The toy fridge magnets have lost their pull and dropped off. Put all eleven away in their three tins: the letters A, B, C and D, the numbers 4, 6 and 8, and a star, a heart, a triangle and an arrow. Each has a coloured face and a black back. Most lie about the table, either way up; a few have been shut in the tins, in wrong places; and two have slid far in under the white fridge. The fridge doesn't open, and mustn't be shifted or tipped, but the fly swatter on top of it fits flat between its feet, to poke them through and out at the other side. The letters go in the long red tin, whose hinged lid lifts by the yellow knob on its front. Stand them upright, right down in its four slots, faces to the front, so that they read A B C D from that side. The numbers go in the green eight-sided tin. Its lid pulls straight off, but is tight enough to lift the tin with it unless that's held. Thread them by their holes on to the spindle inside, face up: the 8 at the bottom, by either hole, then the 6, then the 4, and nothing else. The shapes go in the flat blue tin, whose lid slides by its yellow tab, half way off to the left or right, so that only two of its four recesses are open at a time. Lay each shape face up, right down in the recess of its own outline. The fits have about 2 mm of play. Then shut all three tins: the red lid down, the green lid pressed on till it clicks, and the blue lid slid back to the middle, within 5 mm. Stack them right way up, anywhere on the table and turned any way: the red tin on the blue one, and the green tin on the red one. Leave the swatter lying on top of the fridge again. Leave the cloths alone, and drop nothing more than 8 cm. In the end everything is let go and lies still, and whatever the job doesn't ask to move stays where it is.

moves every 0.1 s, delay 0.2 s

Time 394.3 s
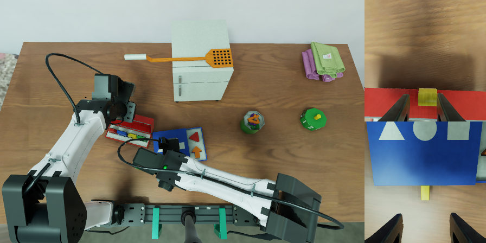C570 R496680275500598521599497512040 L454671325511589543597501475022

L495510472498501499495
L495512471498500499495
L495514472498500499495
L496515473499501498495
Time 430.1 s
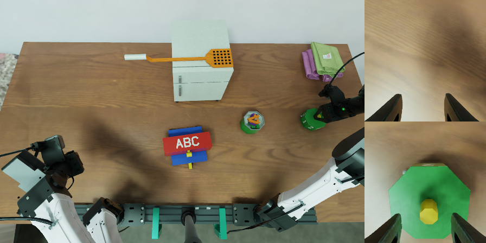C570 R640687325493598518597502525042 L411668282479582553593500538037

R501506501
R500502502
hold
R500500502
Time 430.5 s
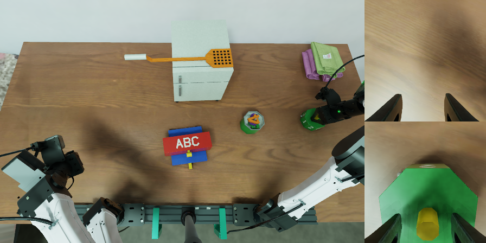C570 R640690324494598517597502525042 L411668282479582553593500538037

R500500502
R500500502
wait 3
R500500501501500500465
R500500501501500500465
R499500500500500500485
R499500500500500500492
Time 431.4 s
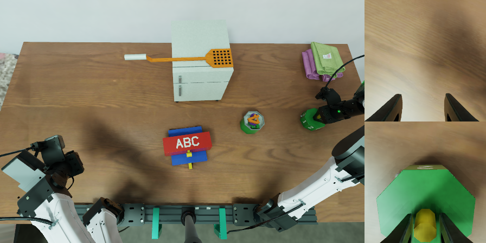C570 R641690325495598518597501525016 L411668282479582553593500538037

R499500500500500500492
R499500500500500500492
R500498501
R500496502501500499490
R501487502
R500478502
R501465502
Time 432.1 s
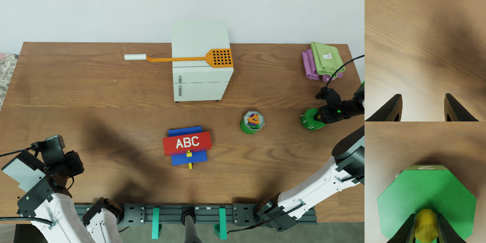C570 R641690325494598518597501525016 L411668282479582553593500538037

R503452505503500498490
R505443510505499496490
R504439511507498495490
R483447505507493495490
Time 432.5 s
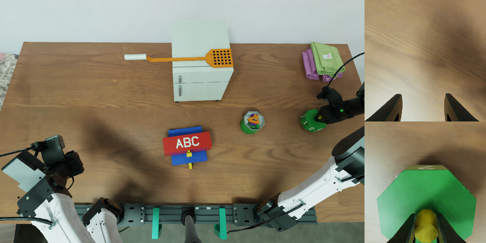C570 R639684323490599514597506525016 L411668282479582553593500538037

R463454500507487495490
R442460494506482496490
R434466492506480497490
R434471490505480497490
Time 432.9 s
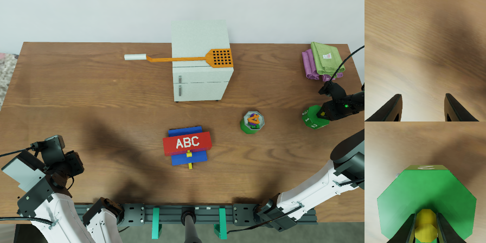C570 R629674321490599513594505533016 L411668282479582553593500538037

R435473490506481498490
R434473491506481498490
R434474490506482499490
R434475490506482499490
